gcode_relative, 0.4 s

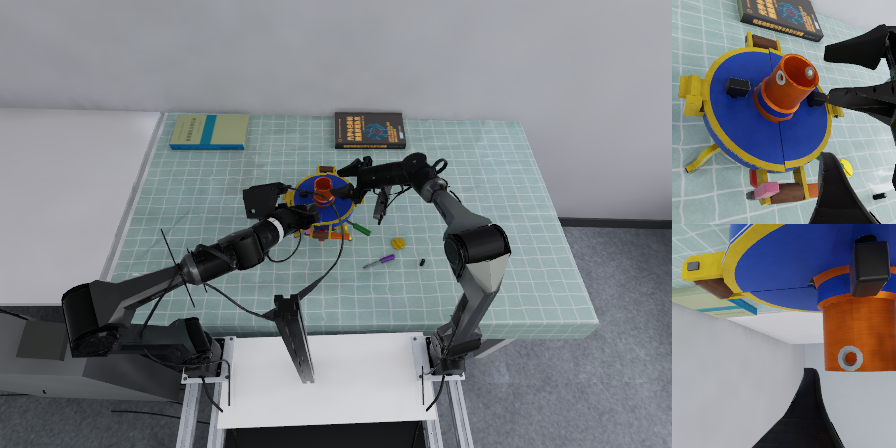R 390 -33 223, 22 84 -50, -97 26 1, 59. L 265 51 283, 73 -44 -53, -21 -88 44, 34. Camera -194 -8 968, 52 -2 -85, -1 -100 2

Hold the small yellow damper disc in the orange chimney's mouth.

T1 G91 G1 X0.2 Y-0.1 Z0.3 A0.0 B0.0 C0.0 S60.1
T2 G91 G1 X0.0 Y0.0 Z0.0 A0.0 B0.0 C0.0 S34.2
